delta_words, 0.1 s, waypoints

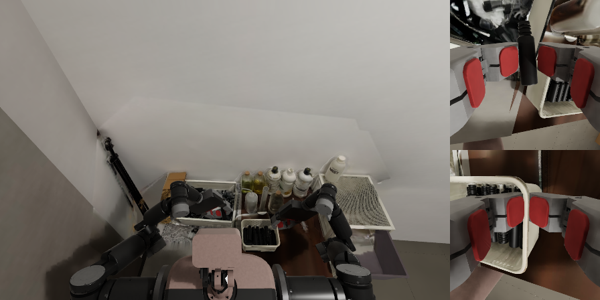R 247 1138 502, -37 93 5, 93 37 -2, 8. L -30 1068 545, 39 90 19, 89 -42 15, 17. Camera 1223, -2 73 69, 100 2 0

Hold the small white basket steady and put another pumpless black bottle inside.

R right 0 tipaway 0 close 1 L right 22 down 2 near 30 tipnear 1 cw 3 tipright 2 close 1
